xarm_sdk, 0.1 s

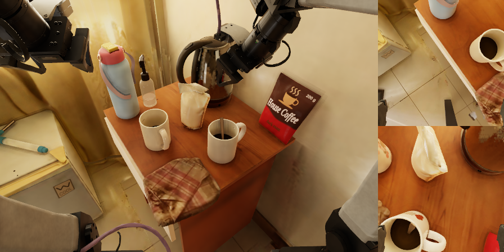R 379 -75 215, 35 36 -87, 71 -70 -1, 88. L 271 269 308, 47 -1 -88, -2 -100 0, 89. Camera -110 31 510, 72 1 -69, -1 -100 -3
right.set_servo_cartesian([378.6, -74.7, 215.0, -179.6, -30.0, 45.1])
right.set_gripper_position(836)
left.set_servo_cartesian([271.1, 269.1, 308.0, 179.8, -27.8, -1.2])
left.set_gripper_position(841)

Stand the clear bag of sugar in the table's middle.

right.set_servo_cartesian([375.1, -86.1, 230.5, -179.7, -32.8, 41.8])
right.set_gripper_position(846)
left.set_servo_cartesian([271.1, 269.1, 307.9, 179.8, -27.7, -1.2])
left.set_gripper_position(850)
